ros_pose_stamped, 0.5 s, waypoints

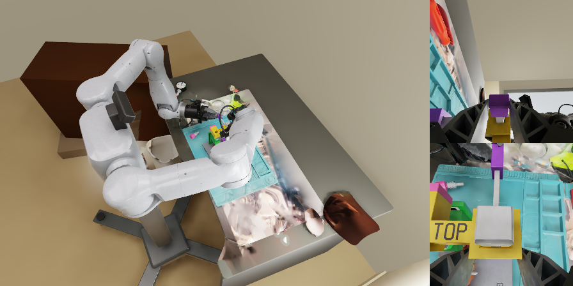R 465 71 123, -1 50 -87, 100 3 0, 36. L 453 175 139, 78 -63 -1, -1 -2 100, 19. Camera 68 -577 1118, 26 51 -82, 89 -45 0
right_pose: {position: {x: 0.4652, y: 0.0709, z: 0.1232}, orientation: {x: -0.672, y: -0.694, z: -0.182, w: 0.185}}
right_gripper: {position: 0.0359}
left_pose: {position: {x: 0.4530, y: 0.1750, z: 0.1386}, orientation: {x: 0.642, y: 0.300, z: 0.310, w: 0.634}}
left_gripper: {position: 0.0194}

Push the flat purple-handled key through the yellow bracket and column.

right_pose: {position: {x: 0.4642, y: 0.0728, z: 0.1245}, orientation: {x: -0.671, y: -0.694, z: -0.182, w: 0.187}}
right_gripper: {position: 0.0196}
left_pose: {position: {x: 0.4544, y: 0.1616, z: 0.1400}, orientation: {x: 0.641, y: 0.301, z: 0.312, w: 0.633}}
left_gripper: {position: 0.0040}
